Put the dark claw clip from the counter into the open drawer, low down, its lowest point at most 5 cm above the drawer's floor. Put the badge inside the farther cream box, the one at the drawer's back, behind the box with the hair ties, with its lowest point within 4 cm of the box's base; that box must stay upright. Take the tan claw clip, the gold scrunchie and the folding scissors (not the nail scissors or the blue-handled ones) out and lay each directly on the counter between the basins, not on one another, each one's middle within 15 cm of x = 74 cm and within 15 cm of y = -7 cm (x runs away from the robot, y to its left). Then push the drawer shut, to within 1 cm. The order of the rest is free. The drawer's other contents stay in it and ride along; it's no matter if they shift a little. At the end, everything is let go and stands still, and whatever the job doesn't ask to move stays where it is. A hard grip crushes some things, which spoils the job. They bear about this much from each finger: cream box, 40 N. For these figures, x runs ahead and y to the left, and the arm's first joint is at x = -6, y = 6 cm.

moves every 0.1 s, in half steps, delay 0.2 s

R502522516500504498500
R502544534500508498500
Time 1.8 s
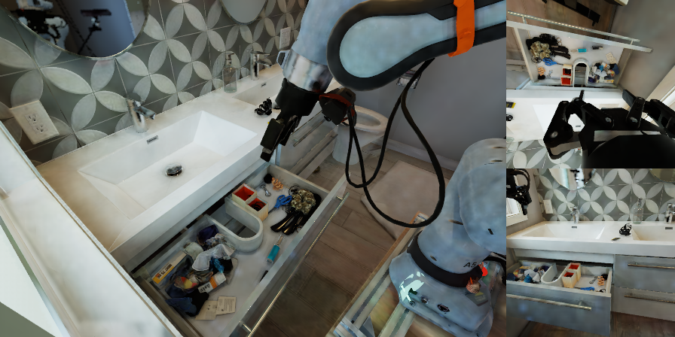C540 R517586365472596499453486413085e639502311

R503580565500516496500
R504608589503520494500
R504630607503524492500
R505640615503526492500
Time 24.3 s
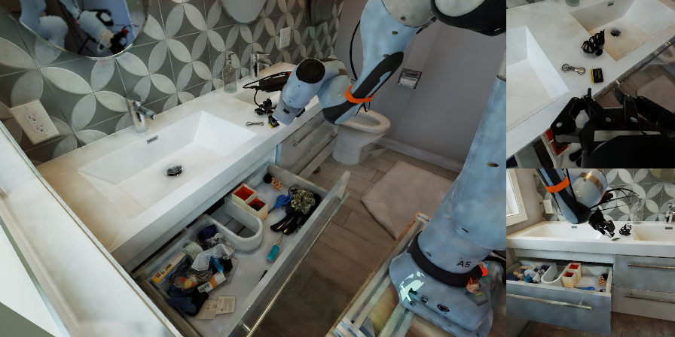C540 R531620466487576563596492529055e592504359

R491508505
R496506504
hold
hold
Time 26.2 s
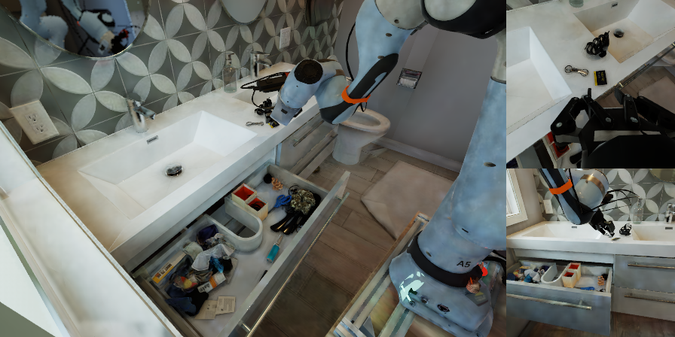C540 R529621468486576563595493530055e590506361

R482552550
R481548544
R482540536
R485530530
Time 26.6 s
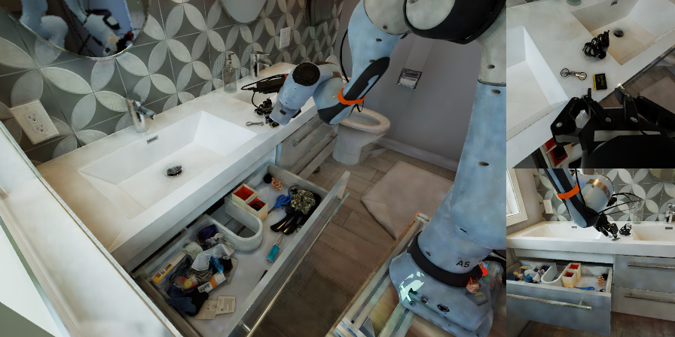C540 R528627474486577563595493529055e587509366

R487520523
R492514517
R494510513
R495508511
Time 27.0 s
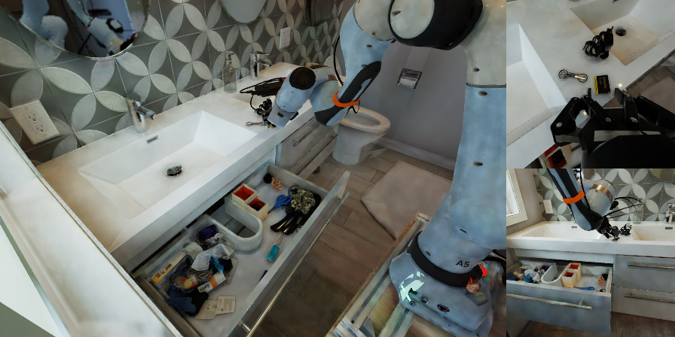C540 R527629476486577563595493530055e585512368

R495508511
R495508511
R497508510
R497508508
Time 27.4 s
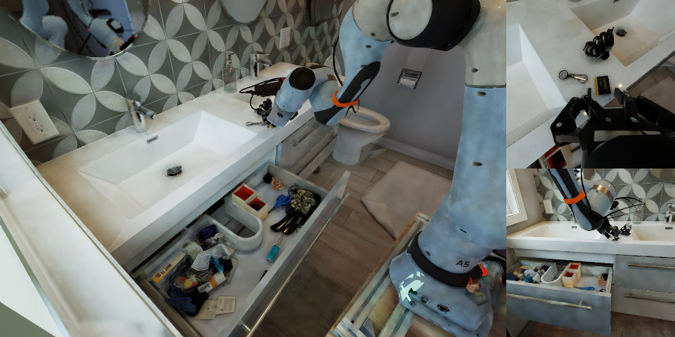C540 R527629477486577563595493530055e584512369

R498504504
hold
hold
hold
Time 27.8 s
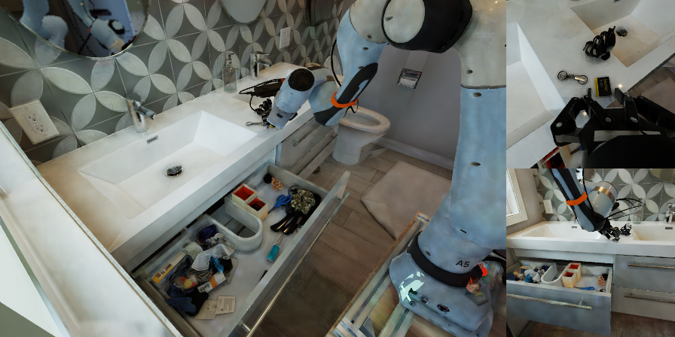C540 R526630478486577563595493530055e584513370

hold
hold
hold
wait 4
R502498498500502500460
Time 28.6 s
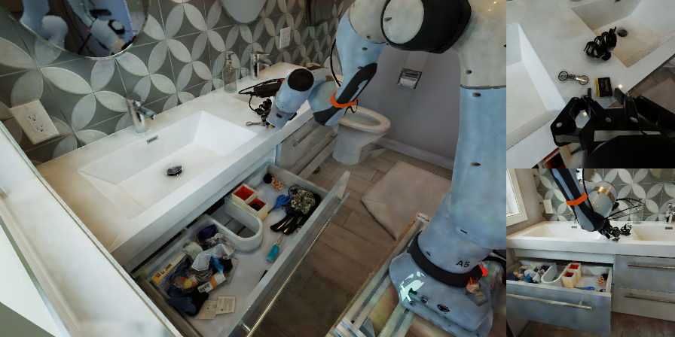C540 R526630478485576563595493530055e583513370

R502498498500500500460
R502498498500500500460
R502498498500500500460
R502498498500500500464
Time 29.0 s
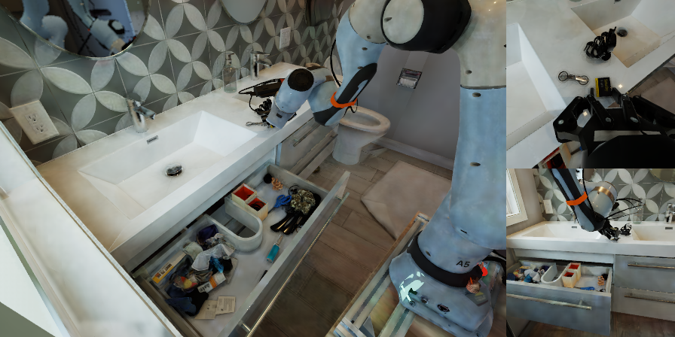C540 R526630478486576563595493530036e583513370

R502500498500500500465
R502500498500500500465
hold
hold
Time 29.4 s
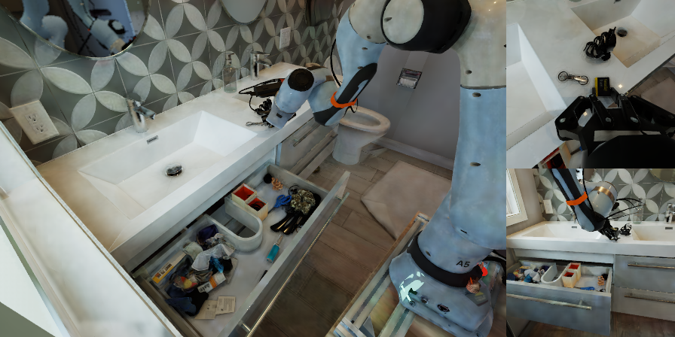C540 R526630478486576563595493530036e583513370

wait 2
R501480492
R503462488
R504438484
R506424479
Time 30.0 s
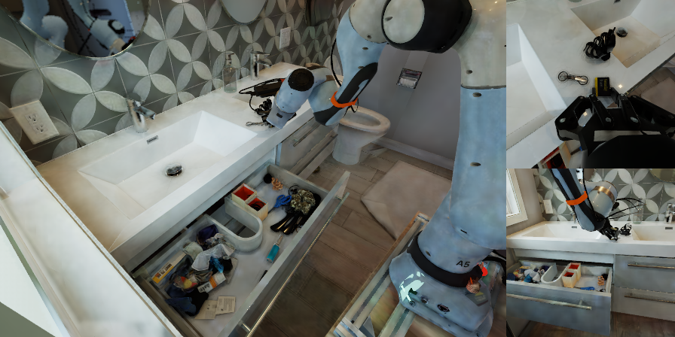C540 R526629478485576563595493530036e585512369

R508442481
R512466483
R513490489
R513504495496502496490
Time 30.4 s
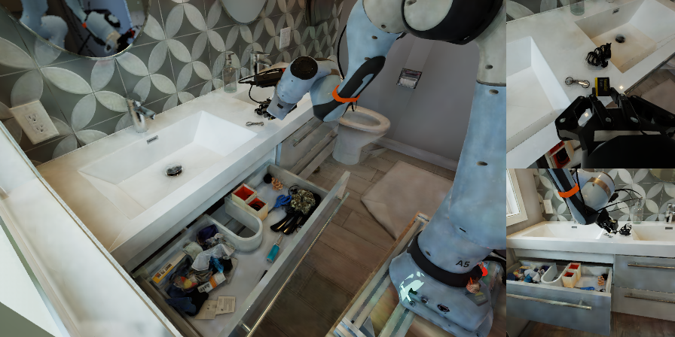C540 R525619476483575564595495531036e588508365

R510508499496502496490
R506506501
hold
hold
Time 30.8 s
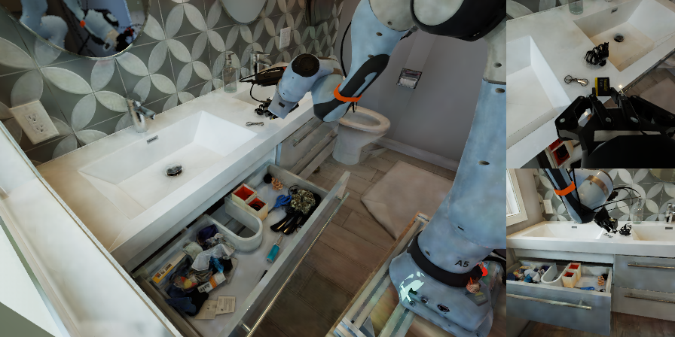C540 R527619475485576563595494530036e590507364

hold
hold
hold
hold
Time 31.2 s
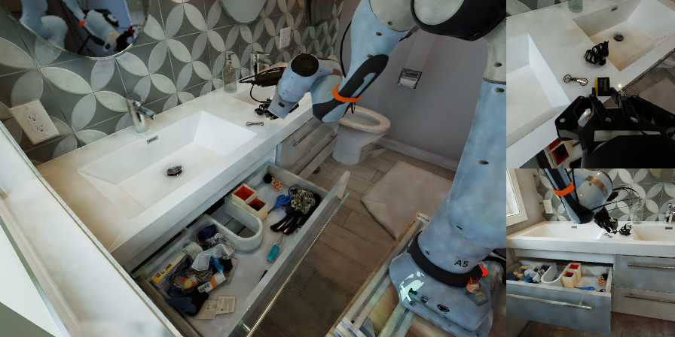C540 R527619475486577563595493530036e590507364

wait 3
R500494482494516513490
R502488464487530527490
R505500436477554548490
R510512413469572563490
R522528394464584570490
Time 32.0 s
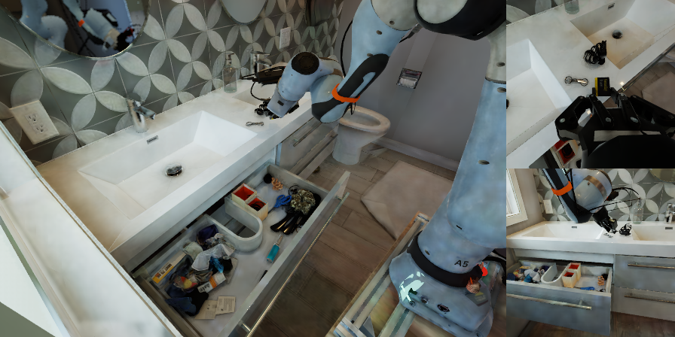C540 R527619472485578561598504519036e591506362

R525538382462588574490
R532544371460588572490
R539546363458588570490
R529550366459588566490
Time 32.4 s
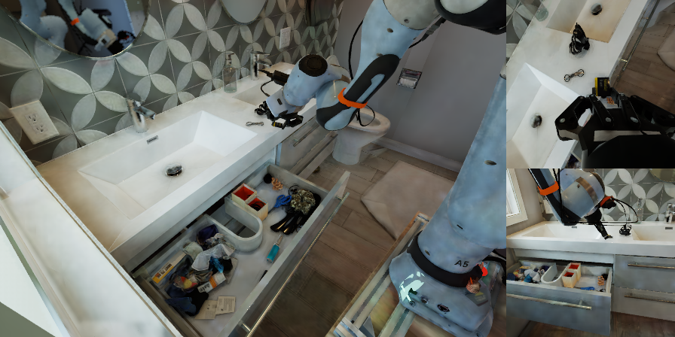C540 R530624458482583553590536474036e595503358

R514550375459584560490
R502534408471562545490
R476540423469564543490
R455544433467572547490
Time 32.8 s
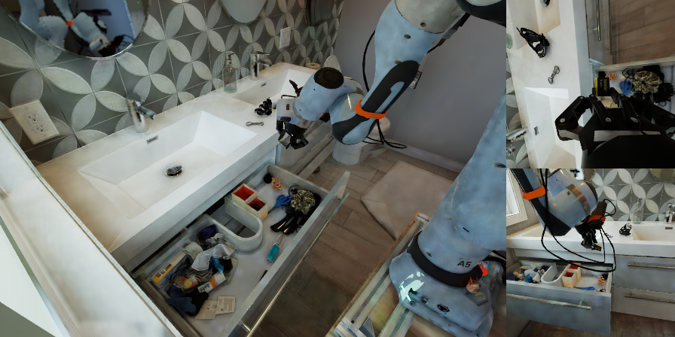C540 R534632440479587545558548434036e597501354

R429558436462584550490
R410572440458590552490
R395584450454592549490
R383590463453594547490
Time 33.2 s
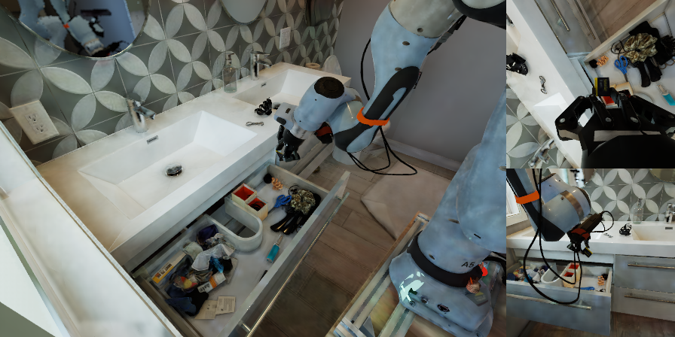C540 R525639427474589537509541409036e591503355

R376592474453594545490
R374594478453594543490
R389594486460580536490
R402590493466568530490
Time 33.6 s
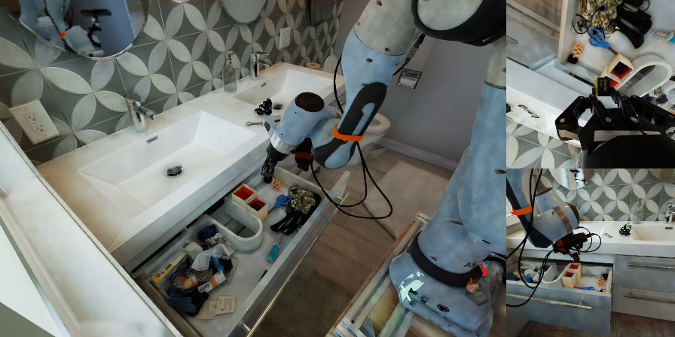C540 R512649421471591530464519409036e581508358

R433568505479544522490
R456544511488524515490
R474526515495512509490
R481512512497506506490
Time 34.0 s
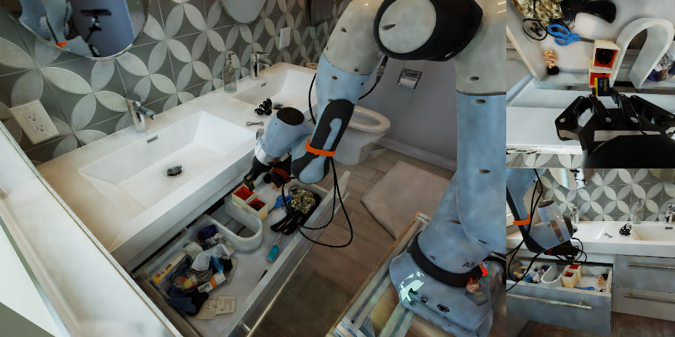C540 R502659419469592526440502420036e573515362

R483508510499504506490
R483508508
R487510507
R491510505
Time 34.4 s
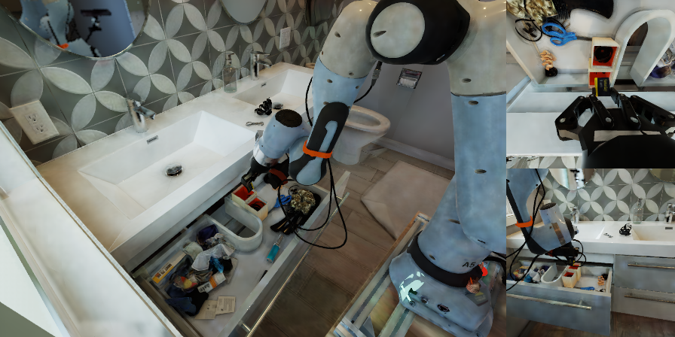C540 R500659420468591526438500422036e571517364

R496508504
hold
hold
R502496500
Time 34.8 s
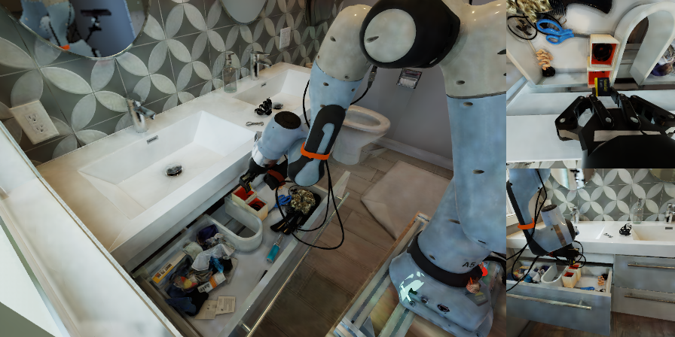C540 R499661420467591526437499422036e570518365

R502494498
R502496496
R502496496
R502496496
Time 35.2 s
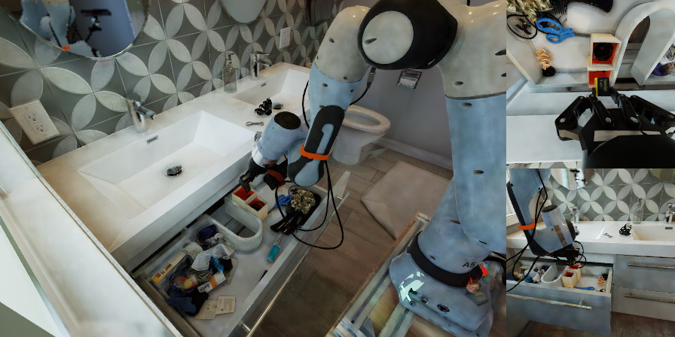C540 R499661420467591526438500422036e570518365

R502496498
R504496498
R504496498
R500514502
R493532505
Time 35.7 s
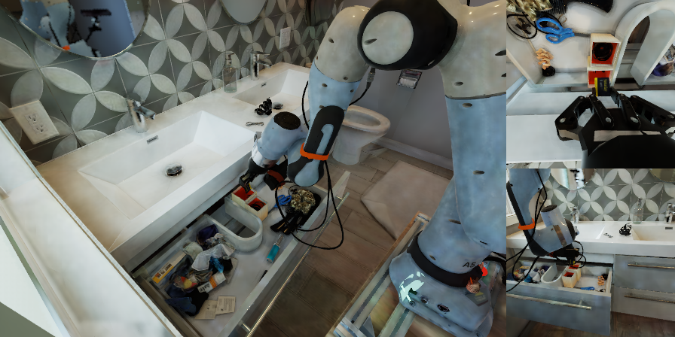C540 R499661420467591526438500422036e569519364

R489550509500498500490
R483566512
R480576516
R478582518
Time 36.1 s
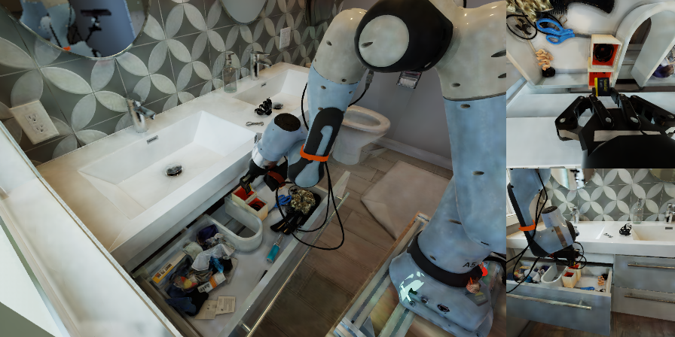C540 R499664420467591526438500421036e567521365

R478578518
R480572516
R480558514
R484548514
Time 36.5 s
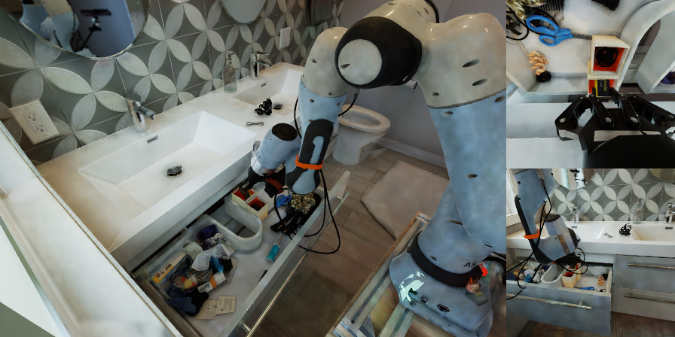C540 R498673421467591525439500421036e562527367

R487534513
R489524513
R491516511502500500514
R493512509502500500505
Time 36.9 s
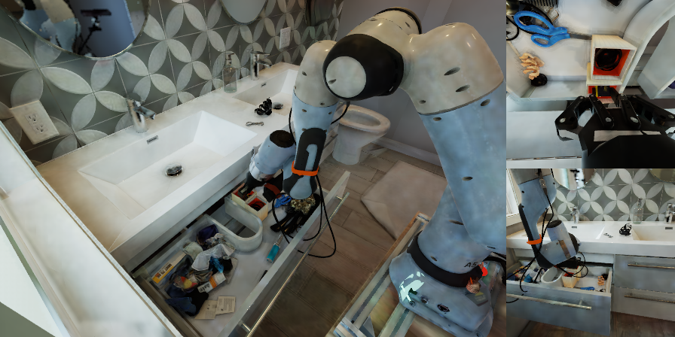C540 R497677422467591525439500421036e559532368

R493512509500500500505
R495512508
R495512506
R498510504
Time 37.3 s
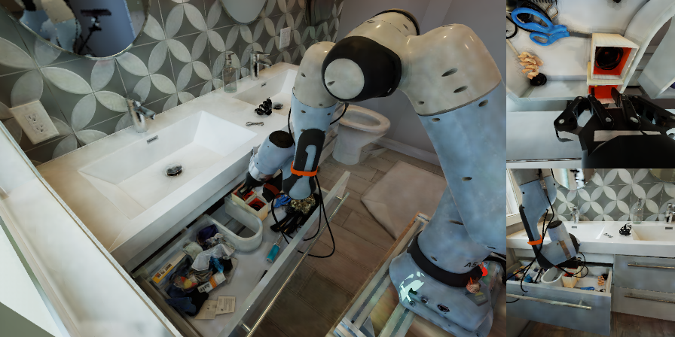C540 R496678422467591525439500421041e558532369

R498508502
hold
hold
hold
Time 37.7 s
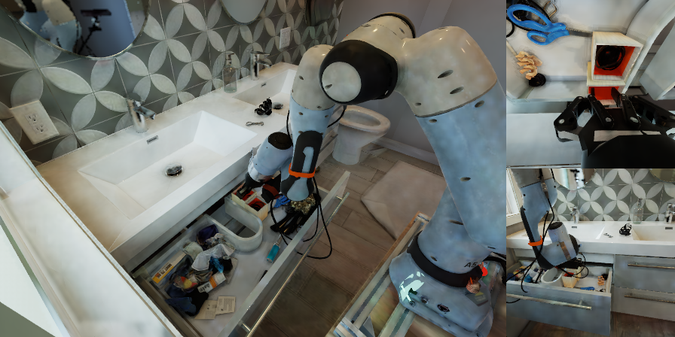C540 R496679423467591525439500421041e558534369

hold
hold
hold
hold
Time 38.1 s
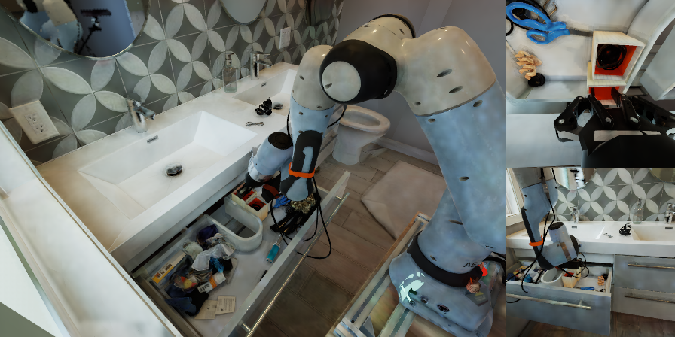C540 R496679423467591525439500421041e558533370

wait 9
R502484498
R502474496
R507448493
R511426489
R533428496498512500500
R550436506496524500500
